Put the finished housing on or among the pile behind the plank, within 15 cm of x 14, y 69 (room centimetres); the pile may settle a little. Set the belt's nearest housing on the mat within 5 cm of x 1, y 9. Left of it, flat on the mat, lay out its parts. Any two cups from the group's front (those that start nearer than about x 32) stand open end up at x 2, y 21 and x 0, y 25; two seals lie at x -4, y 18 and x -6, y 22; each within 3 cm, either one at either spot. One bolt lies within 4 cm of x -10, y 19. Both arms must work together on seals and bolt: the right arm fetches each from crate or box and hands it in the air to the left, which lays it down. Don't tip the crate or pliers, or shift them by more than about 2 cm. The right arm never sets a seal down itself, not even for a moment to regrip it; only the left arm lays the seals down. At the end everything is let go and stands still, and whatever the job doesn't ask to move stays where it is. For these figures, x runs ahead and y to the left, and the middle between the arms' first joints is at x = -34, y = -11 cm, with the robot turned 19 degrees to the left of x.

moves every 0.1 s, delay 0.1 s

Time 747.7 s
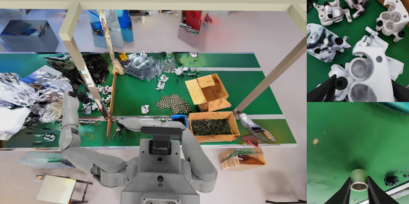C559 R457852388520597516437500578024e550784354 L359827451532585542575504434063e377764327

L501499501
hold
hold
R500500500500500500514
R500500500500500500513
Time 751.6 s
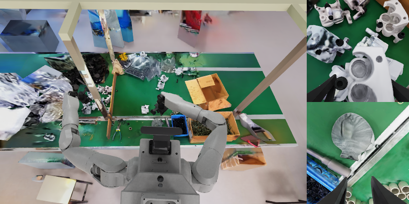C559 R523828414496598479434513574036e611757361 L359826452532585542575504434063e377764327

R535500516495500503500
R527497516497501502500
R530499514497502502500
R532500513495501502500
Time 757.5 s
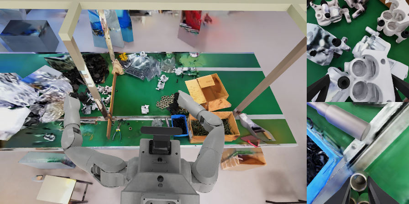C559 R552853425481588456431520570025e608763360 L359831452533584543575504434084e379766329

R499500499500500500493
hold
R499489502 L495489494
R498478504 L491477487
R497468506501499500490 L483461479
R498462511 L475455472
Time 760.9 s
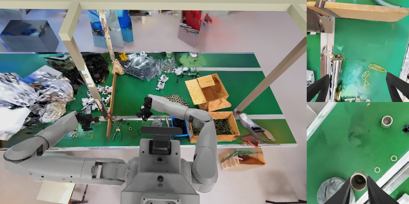C559 R486830398480589459432517571025e589762367 L382818382521597515514512402084e353701288

R466501482501501500490 L497501498
R475501486e483511497 L497501498
R476508486e482515495 L498501498
R476517485499500501504
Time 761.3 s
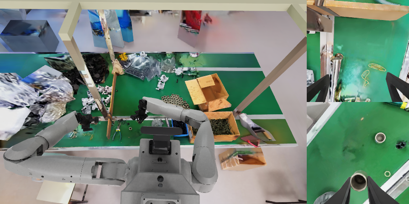C559 R476830393480590460432516571025e583764368 L382818382521597514514512402084e353701288

R475522486
R482527489499500500490
R490527494
R498525499
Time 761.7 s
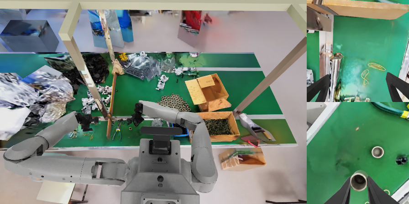C559 R468839389480589460432517571025e576770365 L382818381520597514514511402084e353701288

R501517502500500500504e497515491
R500513501e497515491
R498513498499500501490
R498513497
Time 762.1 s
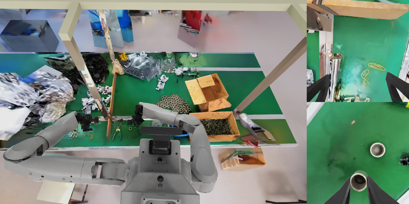C559 R469846390480590460432517572025e574775363 L382818381520597514514511402084e353701288

R499508499
R499506500500500501504
R499506501
R499508501500500500490
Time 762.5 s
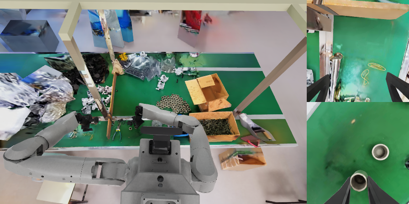C559 R469849389480589460432517571025e573776362 L381818381520597514514511402084e353701288

R499508500
R498507499e497509494
R498504499500500501504e498509494
R498503498
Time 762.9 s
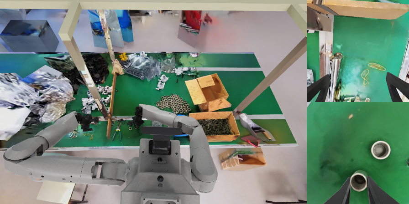C559 R469852390480590461432516572025e572778361 L381818381520597514514511402084e353701288

R500501499500500500490
hold
R499499500500500500504
R500500500500500501521 L500500500500500500506
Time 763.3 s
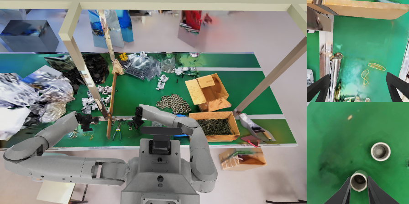C559 R469853389479589460432516572025e572779360 L381818381520597514514511402084e353701288

R500500500500500500520 L500500500500500500506
R500500500500500500514
hold
hold
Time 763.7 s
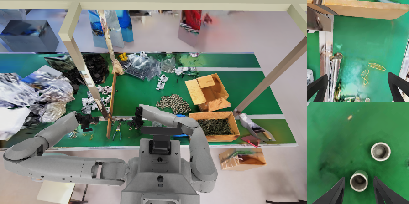C559 R469853389479589460432516572043e572779360 L381818381520597514514511402089e353701288

hold
R500485500 L514500498
R500470500 L528500495
R500460501 L536500493499500499500
R502458506 L536499493
R503459505 L532499496
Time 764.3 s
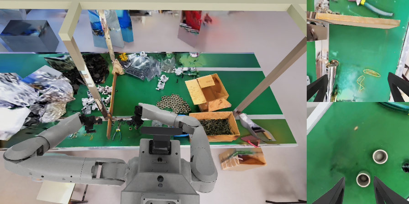C559 R468843388480589460432516571043e574776362 L390818379519597513514510401089e353701288

R503476502 L520500497
R513482502502498500500 L523500497500501498500
R523481502503497499500 L527500496
R532477503503496498500 L530500496
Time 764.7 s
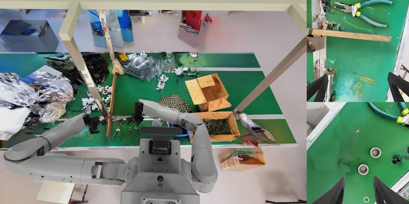C559 R470832388480590461430515570043e579771364 L398818377519597513514510401089e353702288

R536484508505497498500 L535500496499501497500
R539491509506496499500e536479504 L533501498
R541496506506495499500e537481502 L533501500
R528498505504497499500 L523502498
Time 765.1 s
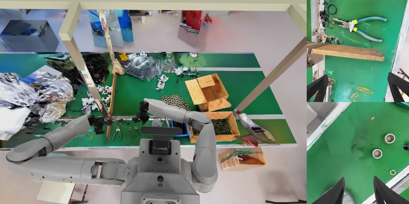C559 R481827389483592464427513567043e589766365 L407818376521597512514510401089e352706289

R527497506504498500500 L524502500
R530500503504496499500 L526501503499500499500
R537500503505494499500 L533500508
R529502506504497499500 L526502502499500497500
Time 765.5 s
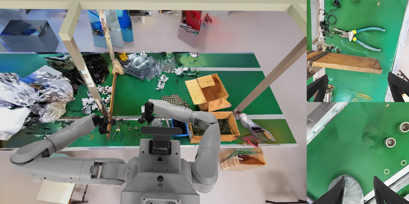C559 R494827390487594469423510563043e600762364 L417817377520597512514509401089e352716289

R529501506504498499500 L528504505499500497500
R532501504504496499500 L531502511
R537500502505494499500 L541501519500500498500e514579506
R528500505504497499500 L535501514500500497500e512561506
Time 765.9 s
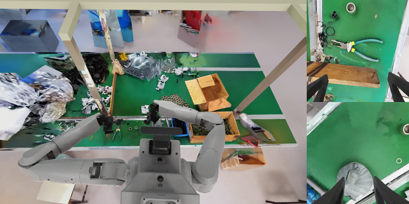C559 R506827390490596474419508559043e609759361 L426819377521597510513507401089e353731290

R529501505504498499500 L536499519e517562512
R531500504504496500500e525499487 L537498524500500497500
R537500502505494499500e529499483 L539498527500500497500e523555525
R529502503503498499500 L529498521e517536520
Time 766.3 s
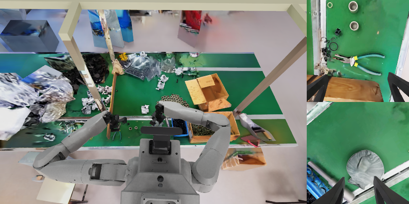C559 R517827392492598480416504554043e618757358 L437820382521597508512505401089e359751294

R530503502502498499500 L529496524e518532522
R531503501503496499500 L528497525
R537502501505494499500 L533498530
R529502502503497499500 L528497519500500497500
